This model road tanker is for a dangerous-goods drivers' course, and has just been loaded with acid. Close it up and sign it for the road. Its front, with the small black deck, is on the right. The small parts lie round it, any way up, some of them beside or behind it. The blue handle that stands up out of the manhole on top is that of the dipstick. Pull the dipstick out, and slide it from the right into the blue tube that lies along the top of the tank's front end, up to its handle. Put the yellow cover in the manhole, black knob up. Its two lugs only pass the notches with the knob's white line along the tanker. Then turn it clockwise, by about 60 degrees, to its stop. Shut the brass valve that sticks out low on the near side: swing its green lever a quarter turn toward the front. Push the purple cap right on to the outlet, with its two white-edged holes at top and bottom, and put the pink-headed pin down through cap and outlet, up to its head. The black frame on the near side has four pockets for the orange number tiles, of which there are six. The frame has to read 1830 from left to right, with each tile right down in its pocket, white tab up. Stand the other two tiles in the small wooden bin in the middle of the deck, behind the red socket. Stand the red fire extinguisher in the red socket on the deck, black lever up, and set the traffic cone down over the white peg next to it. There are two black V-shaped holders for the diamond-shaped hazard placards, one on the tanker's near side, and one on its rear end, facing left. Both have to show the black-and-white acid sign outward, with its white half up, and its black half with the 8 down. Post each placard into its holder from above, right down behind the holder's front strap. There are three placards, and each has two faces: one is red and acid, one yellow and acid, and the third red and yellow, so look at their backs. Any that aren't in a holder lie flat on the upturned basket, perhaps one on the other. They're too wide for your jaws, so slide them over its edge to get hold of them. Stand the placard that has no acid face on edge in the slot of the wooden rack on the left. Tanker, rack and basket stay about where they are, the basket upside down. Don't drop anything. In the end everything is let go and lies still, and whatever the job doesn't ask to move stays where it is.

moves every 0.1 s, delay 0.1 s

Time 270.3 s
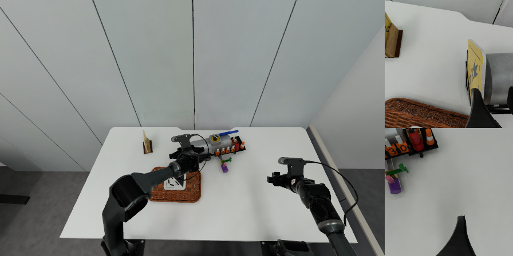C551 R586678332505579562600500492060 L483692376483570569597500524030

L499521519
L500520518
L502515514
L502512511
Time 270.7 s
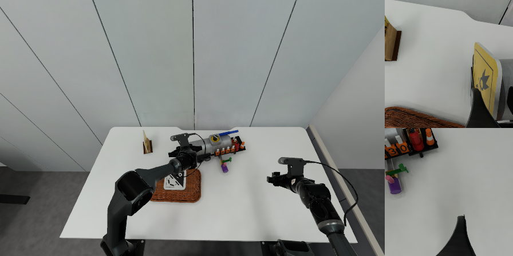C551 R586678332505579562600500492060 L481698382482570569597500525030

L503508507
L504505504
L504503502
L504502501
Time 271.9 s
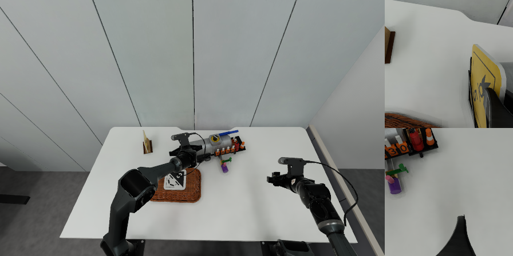C551 R586678332505579562600500492060 L481701384484570569597499523004

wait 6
L500497499
L500494499
L500488499
L500484499
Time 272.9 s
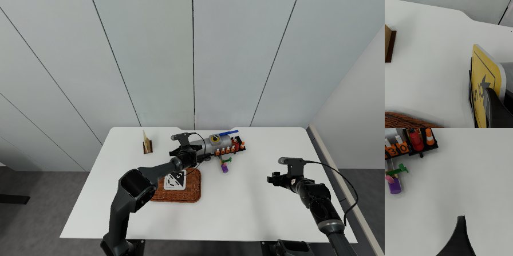C551 R586678332505579562600500492060 L481701384483571569597499525004

L500477499
L500470500
L499469500
L499472500
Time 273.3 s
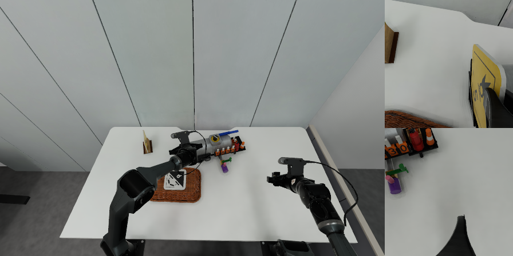C551 R586678332505579562600500492060 L481697384483571568597500525004

L500480499
L500486499
L500489499
L500489499
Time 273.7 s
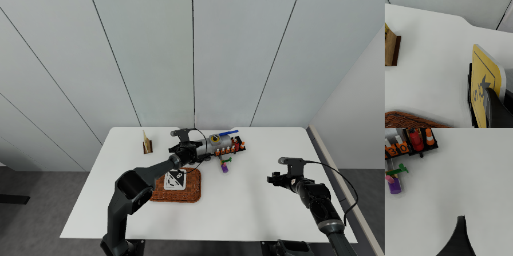C551 R586678332505579562600500492060 L481694384482571568597500525004

L500489499
L500489499
L500491500
L500495500
hold
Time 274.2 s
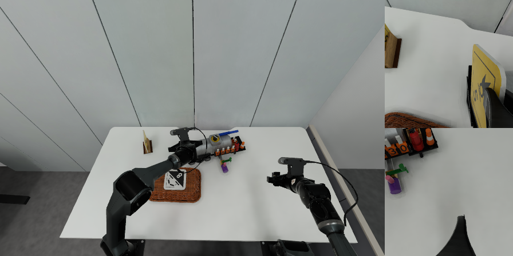C551 R586678332505579562600500492060 L481691384483571569597499525004

hold
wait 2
L498493499500501500497
L495487499
L492475497498503501497
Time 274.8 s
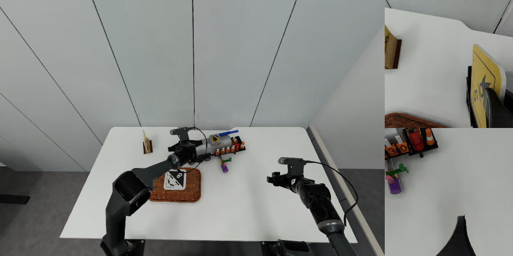C551 R586678332505579562600500492060 L481690384484570569597499524004

L489466495497505502497
L494462493493514502497
L501462491490521503497
L510469490488530503497
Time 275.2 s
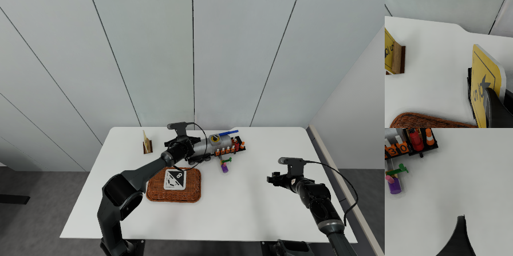C551 R586678332505579562600500492060 L480679382489574567599502515004

L515476489488534503497
L519484489490538502497
L521489489492540501497
L523494490496542499497
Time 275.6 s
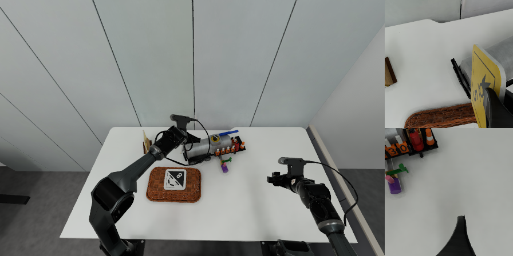C551 R586678332505579562600500492060 L484671378510582556597504477004

L524496490498543497497
L525500491501542495497
L526503493503542493497
L526509494505540491497
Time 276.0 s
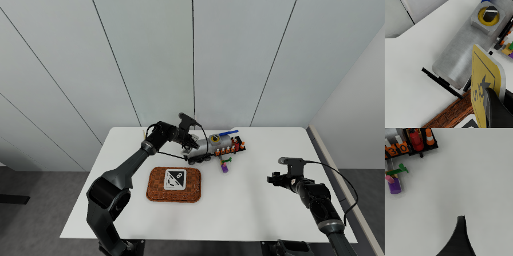C551 R586678332505579562600500492060 L491670374536584541575500434004

L525518495506539490497
L523529498507534489497
L520538501506531489497
L513543508505521491497
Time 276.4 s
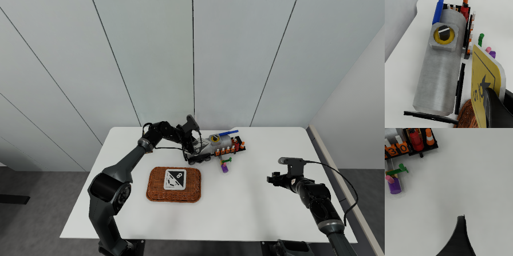C551 R586678332505579562600500492060 L498672372558577527543500410004

L507545513503514493497
L501538514500506496497
L498531514
L497520510
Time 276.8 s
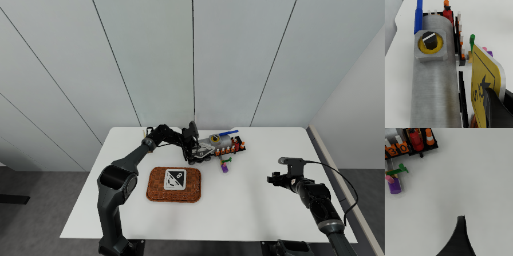C551 R586678332505579562600500492060 L502685374569571516521502402004

L498511508499497499497
L499507506499497499497
L499506506499497499497
L499506505499497499497
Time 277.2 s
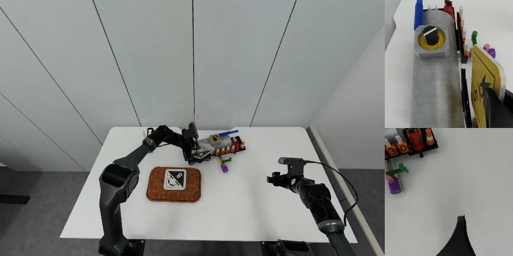C551 R586678332505579562600500492060 L501688375569570516521501402004

L499506505499497499497
L498506504
L498506502
L498504500
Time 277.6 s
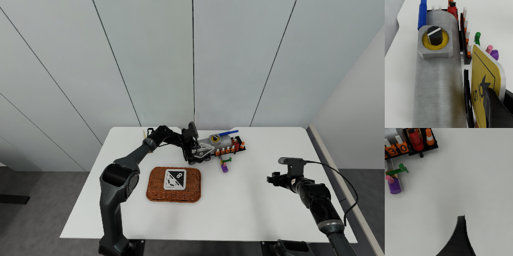C551 R586678332505579562600500492060 L501688376569570518523501403004

L499502499
hold
hold
hold
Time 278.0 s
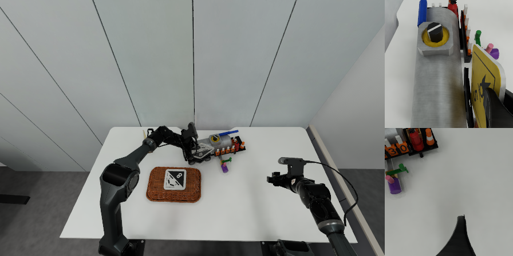C551 R586678332505579562600500492060 L501689376569570517524500403004

hold
L500503501
L500505501
L500504501
L500502500
L499501502
L499502504
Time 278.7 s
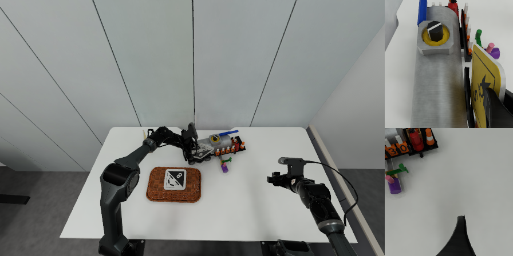C551 R586678332505579562600500492060 L501690377569570517524501403004

L499503504
L500503504
L500502504
L501501504
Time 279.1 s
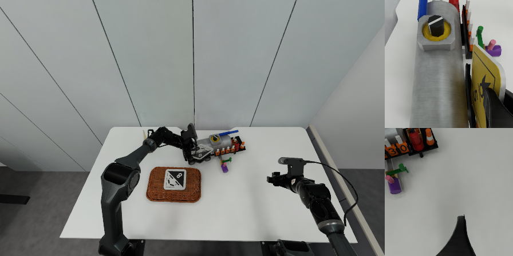C551 R586678332505579562600500492060 L500692377569570517524500403004

L501501503
L501502503
L501504502
L501505501
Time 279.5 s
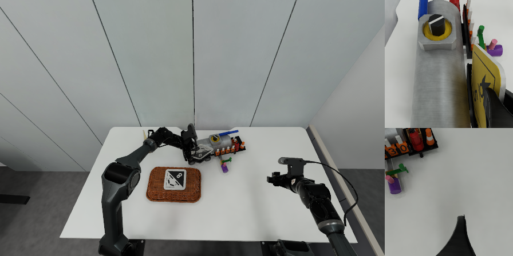C551 R586678332505579562600500492060 L501693378569570517524500403004

L501507500
L501508499
L501506499
L501504499
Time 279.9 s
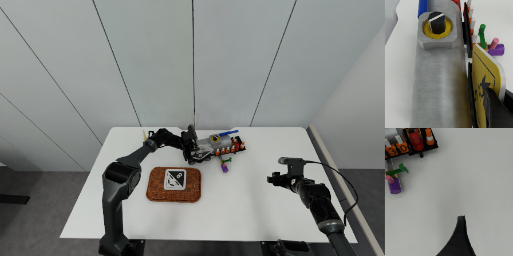C551 R586678332505579562600500492060 L501695378569570518524500403004

L501502500
hold
hold
hold
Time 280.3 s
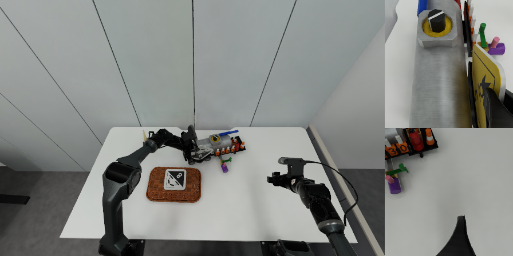C551 R586678332505579562600500492060 L501695378569570518524500403004

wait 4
L501503500
L501507500
L501511500499500500497
L500514500
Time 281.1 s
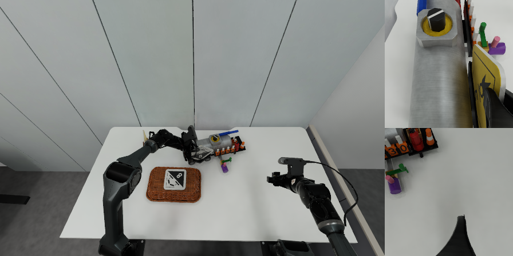C551 R586678332505579562600500492060 L501697378570570517524500403004

L500513500
L499510500
L499506499
L499503499
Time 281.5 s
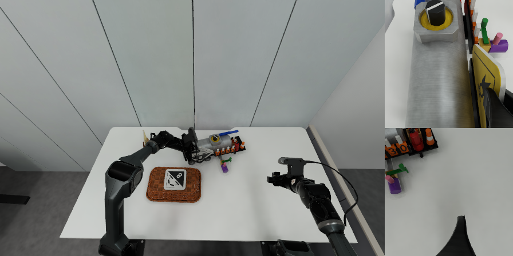C551 R586678332505579562600500492060 L501700378570570517524500403004

L499503499
L499502499
L499502499499500500514
L499502499499500500510
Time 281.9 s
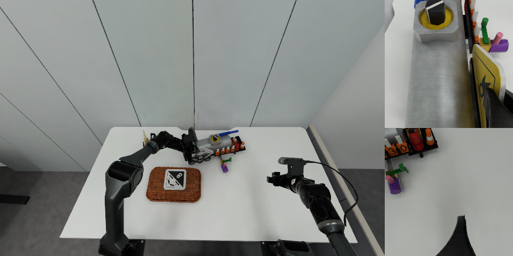C551 R586678332505579562600500492060 L501700378570570517524500403004

L499501500499500500506
hold
hold
hold
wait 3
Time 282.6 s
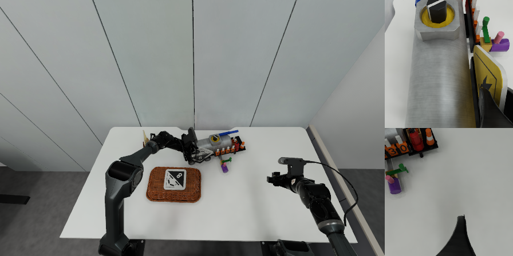C551 R586678332505579562600500492060 L501701378569570517524499403014

hold
L495495498
L491490497
L480479494
L471469491
L462469483493494503523
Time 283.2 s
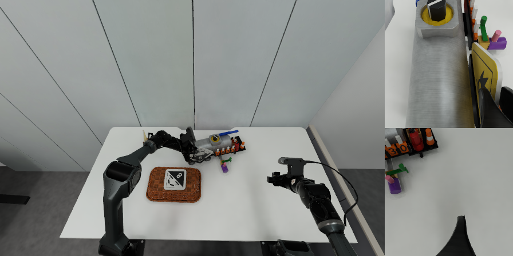C551 R586678332505579562600500492060 L498698377570570516524499403014

L456475476485488505523
L455490469475478508513
L457501464470472510500
L459511464468467512500
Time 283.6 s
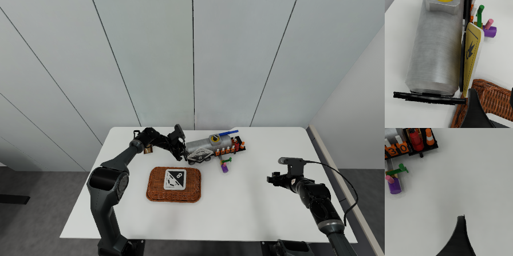C551 R586678332505579562600500492060 L485691372565575515536488407036

L461515465468465513500
L462518467470462513500
L462520467472460514500
L464524469476460514500
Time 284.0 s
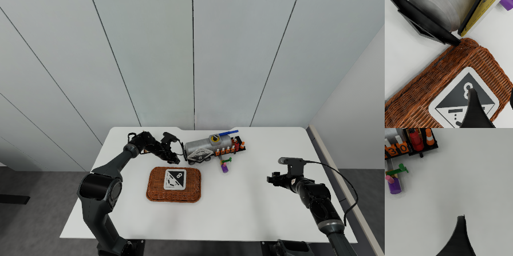C551 R586678332505579562600500492060 L473695361549587507570466437036

L465527471478460515500
L471534478484467513500
L477539484489473511500
L487537493496484506500
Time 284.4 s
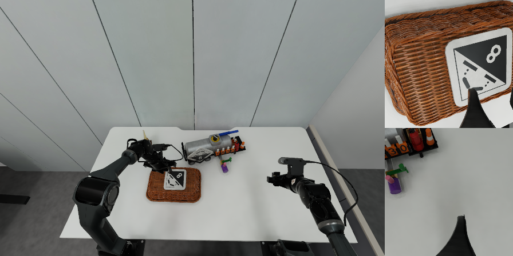C551 R586678332505579562600500492060 L460705349530595498594470488036

L494536498499492503500
L498530500
L499524501
L500514501
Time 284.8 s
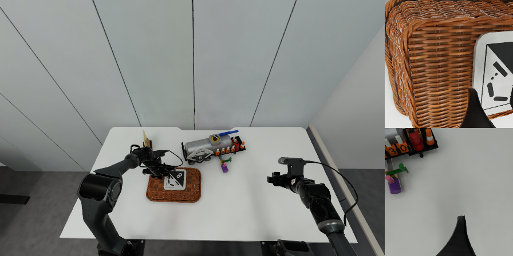C551 R586678332505579562600500492060 L458716348526596498596474498036

L500508501
L500504500
L500503500
L500503499
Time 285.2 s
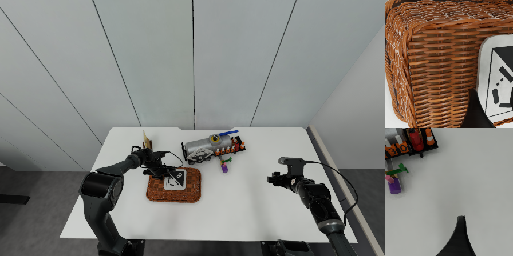C551 R586678332505579562600500492060 L458718348527596499596473498036

L500503499
L500502500
hold
hold
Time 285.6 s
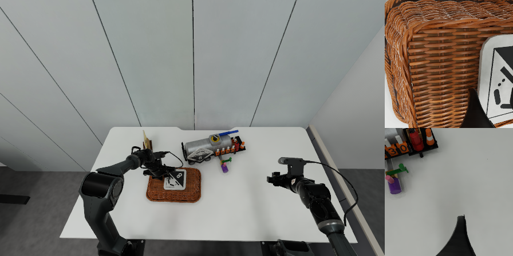C551 R586678332505579562600500492060 L458718348527596499596473498036

hold
L501502500
L501503500
L502504500
L503504500501501501500
L505502500
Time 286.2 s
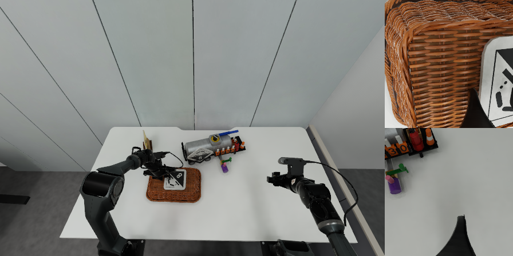C551 R586678332505579562600500492060 L458719348526596499596474498036

L507501500
L509500499
L512500500
L516499500
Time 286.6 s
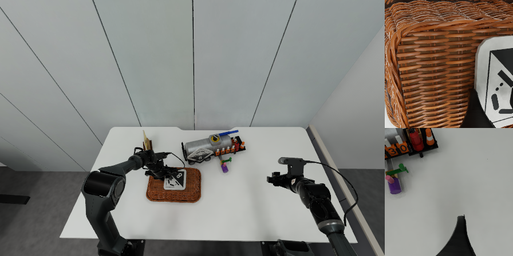C551 R586678332505579562600500492060 L460720348526596499596474497036

L520499501
L522498503
L523497504
L523497505
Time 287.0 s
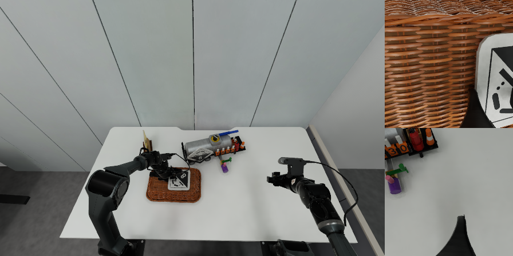C551 R586678332505579562600500492060 L466720347526597498596474497036

L523497505
L523497504
L523496504
L523496504
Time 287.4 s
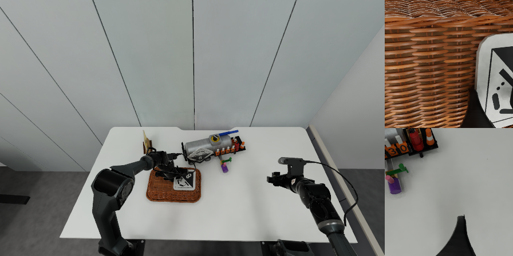C551 R586678332505579562600500492060 L473720347526597498597474497036

L523496504501500500500
L521497504
L518497504
L512497503
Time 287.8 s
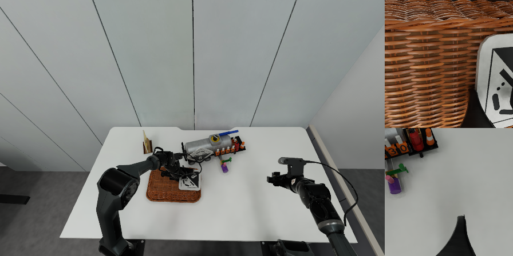C551 R586678332505579562600500492060 L480720347526597499597474498036

L506497503
L503497502
L502497503
L502497502
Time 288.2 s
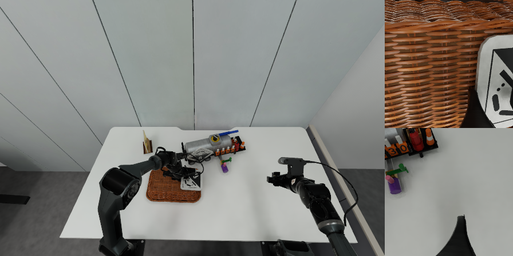C551 R586678332505579562600500492060 L482720347526597499597474498036

L502497502
L501497502
L501498501
hold
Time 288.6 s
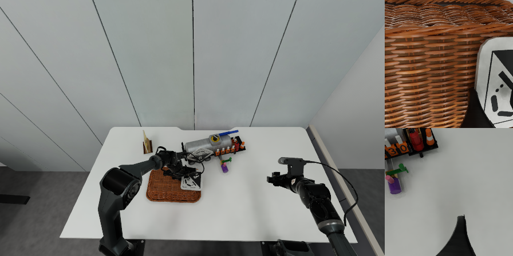C551 R586678332505579562600500492060 L482720348526597500597474497036

hold
hold
R493501502501500504500 L497496500
R485502504503500507500 L493493500
R466503509506500517500 L493480500
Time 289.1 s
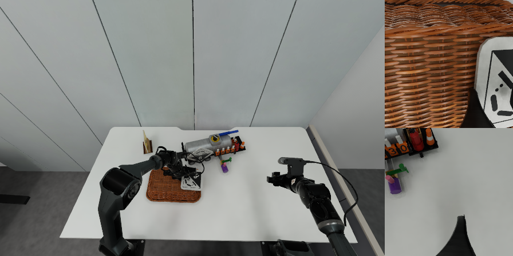C551 R586677332504578562600501492060 L482720348525597499597475497036

R450506513508501526500 L493467501
R434508513508502535500 L483452502504499499500
R424509512507504541500 L472444503507498499500
R420510507503507544500 L453445501512496501524
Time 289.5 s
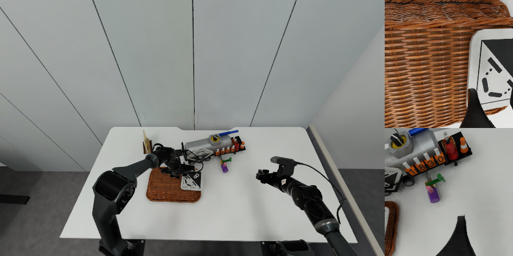C551 R569679336483571568596529494060 L480710347526597500597474496036

R420510504499509545500 L439450499515495502524
R427512499495511541500 L428459493518495504513
R433514496493512537500 L424464491519495505500
R441519492490513530500 L424469488522494507500
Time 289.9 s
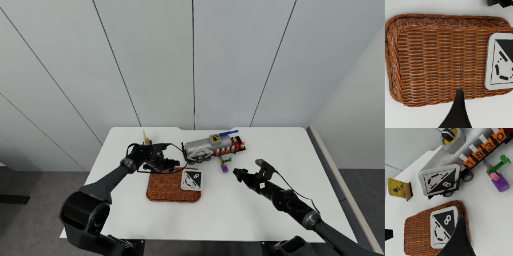C551 R542684337457558569571569486060 L461693347523596517597477498059

R447520490490514525500 L424471487524493508500
R455524488490517519500 L425474484525492511500
R460527486491518514500 L427476482525491513500
R465530484494520510500 L437481482522491513500
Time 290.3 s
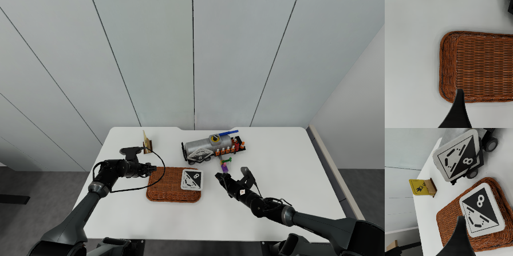C551 R522691333451554569548582469060 L436684341513590541599485502059

R468530484497521508500 L446484483519492513500
R471530483502524506500 L461489488514494511500
R475530482505526505500 L472492492511496509500
R482527486509526504500 L484495496507498505500
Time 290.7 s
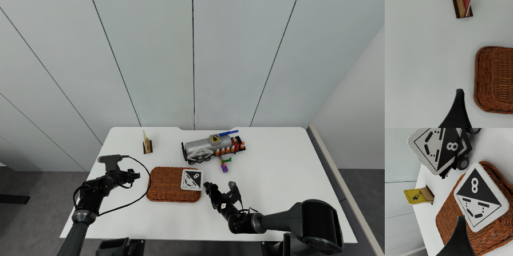C551 R510702327463553577534584458060 L420679336498582558600496509059

R488524491511524504500 L492497498504499503500
R493519503511519504500 L496498500503499501500
R495516513509514503500 L498499500
R497510517506508502500 L498499501
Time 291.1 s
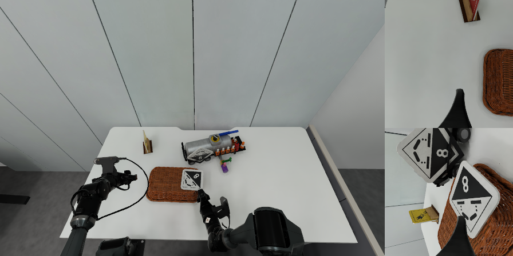C551 R503711324481543588521589461060 L417679335495580560600499509059

R500507518503505501500
R502502513502502500500
R502499508
R502498504
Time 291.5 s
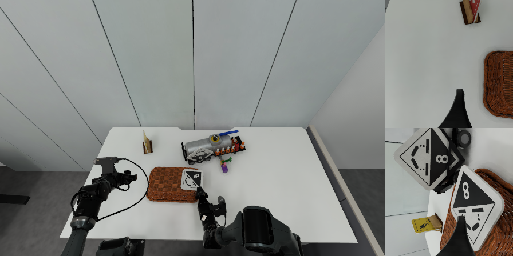C551 R503714328485540590518591462060 L417678336495579561600499510059

R502498504
R503499504
R503499503
R502499503
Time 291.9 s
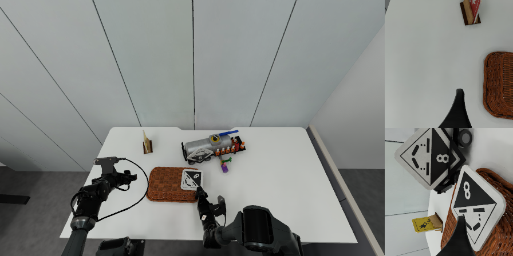C551 R502714328484540590518591463060 L417678336495578562600499510059

R502499502
R502500501
hold
hold
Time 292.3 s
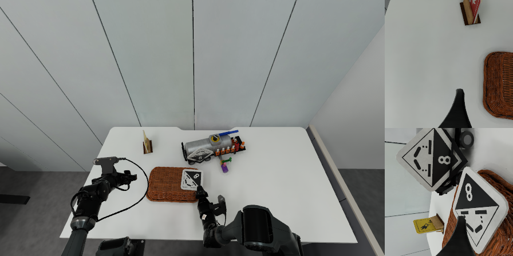C551 R503713329485539591518591463060 L417678336495578562599499510059

hold
R500502505
R499504511
R498507518500501500500
R495508522
R493509522
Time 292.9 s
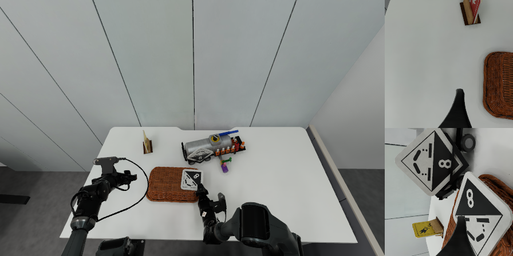C551 R504715333486539591519591464060 L417678336495578562599499510059

R492509520
R493501513
R494492506
R494485502
